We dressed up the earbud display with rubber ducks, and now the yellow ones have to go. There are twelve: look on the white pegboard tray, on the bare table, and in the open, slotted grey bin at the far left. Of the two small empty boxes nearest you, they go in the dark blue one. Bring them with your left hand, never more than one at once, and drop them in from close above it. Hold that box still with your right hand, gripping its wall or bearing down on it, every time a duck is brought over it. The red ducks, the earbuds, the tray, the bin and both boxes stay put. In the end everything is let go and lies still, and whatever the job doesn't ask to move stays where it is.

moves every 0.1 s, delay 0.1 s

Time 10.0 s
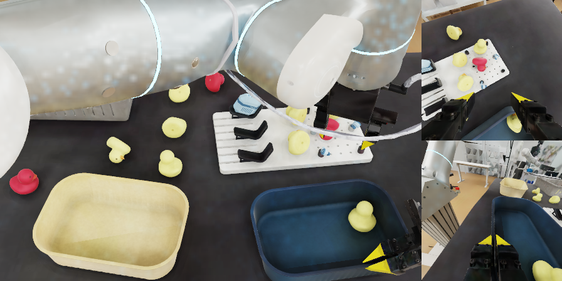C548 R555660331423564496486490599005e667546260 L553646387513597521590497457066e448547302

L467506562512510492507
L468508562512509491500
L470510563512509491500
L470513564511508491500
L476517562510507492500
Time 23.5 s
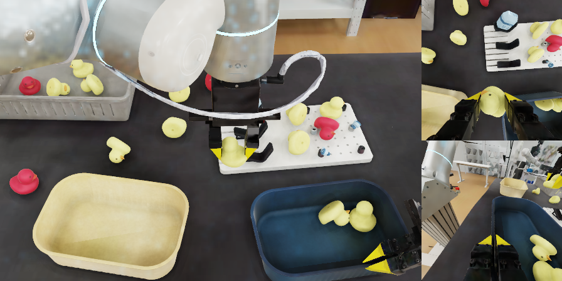C548 R555660331423564496486490599005e667546260 L508643371501600500600499500038e425529290

L565506463
L565509463
L565512463
L558519467
L551525471
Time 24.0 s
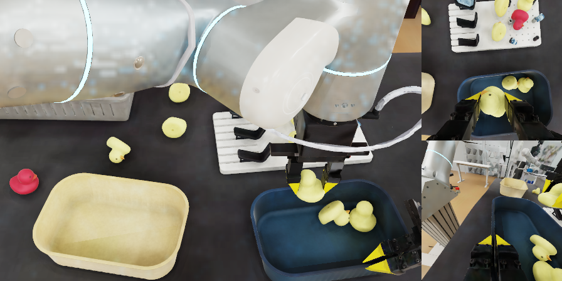C548 R555660331423564496486490599005e667546260 L538646355501600500600499500038e441531289

L532527481
L517527489
L505516496499500501515
L500507499499500501515
L499503501500500500512
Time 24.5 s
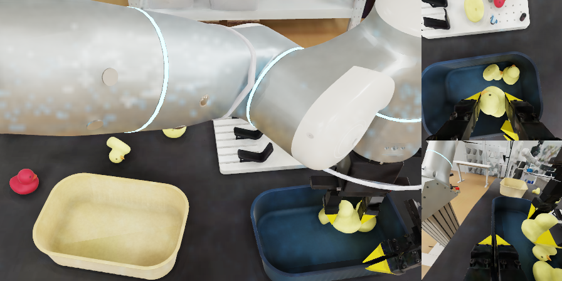C548 R555660331423564496486490599005e667546260 L550654348500600500600500498045e452535290

L499503501
L498503500
L498503500
L498502501
L499502501
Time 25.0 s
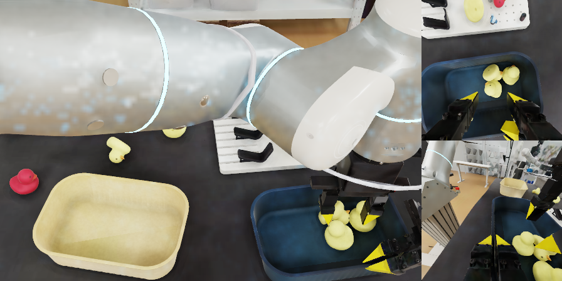C548 R555660331423564496486490599005e667546260 L550654348500600500600500498052e451535290

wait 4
L493491505
L487481511
L472476526
L460476539501500500500
L449482547500499500509
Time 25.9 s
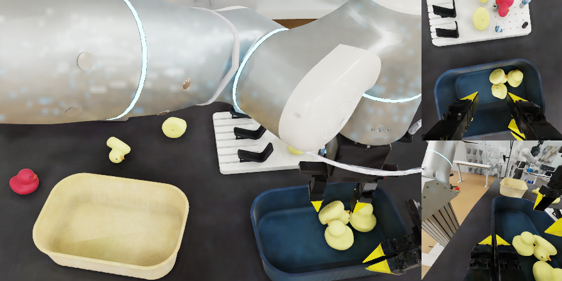C548 R555660331423564496486490599005e667546260 L543649353499600499600501495052e447534290

L446486550500499499509
L445490550500499499512
L444493549500499500508
L444495548500500500511
L445496548500500500507
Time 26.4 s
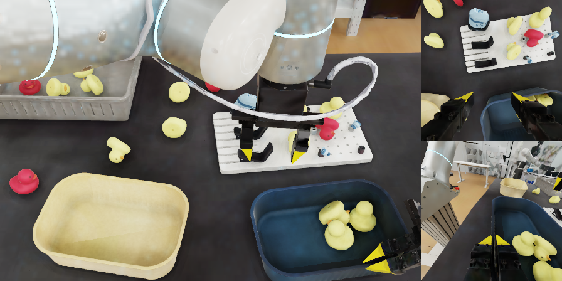C548 R555660331423564496486490599005e667546260 L519644374499600499600501491069e434534294

L445498548500499500505
L445499548500499500500
L444502548500499500500
L444505548500499499500
L446510545500499500500
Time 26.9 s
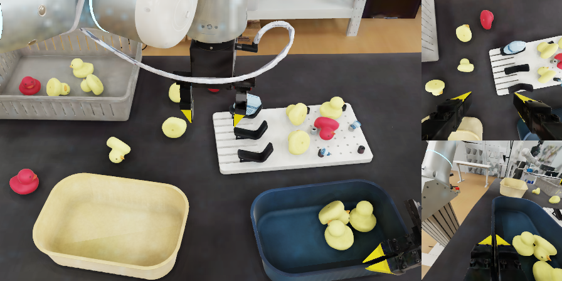C548 R555660331423564496486490599005e667546260 L494644396499600499599501488075e424539300

L449514542
L464519530500499500500
L478524518
L490517506
L497508501
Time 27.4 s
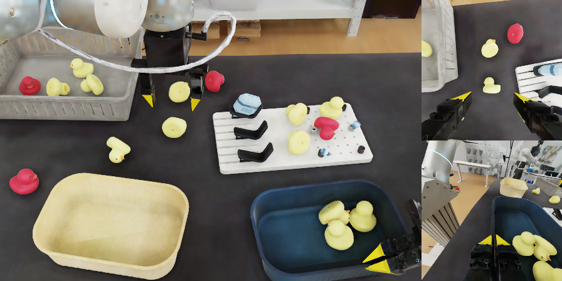C548 R555660331423564496486490599005e667546260 L476651410499600500599501488075e419546306

hold
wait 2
L502515500
L502531500
L500540497
L499541495
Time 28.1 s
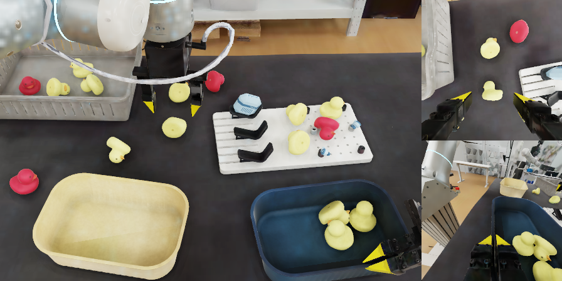C548 R555660331423564496486490599005e667546260 L477658412500600501599500488075e419549308

L499530496
L499522496
L499512498499500500460
L499505499500500500460
L499502499500500500460
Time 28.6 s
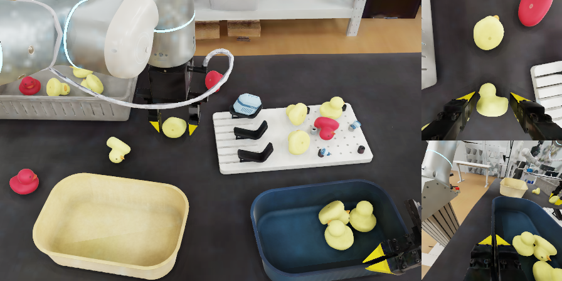C548 R555660331423564496486490599005e667546260 L477669411500600500599500488052e419554311

L500501499500500500460
L499500499500500500460
L499500499500500500460
L499500499499499500460
L500483499
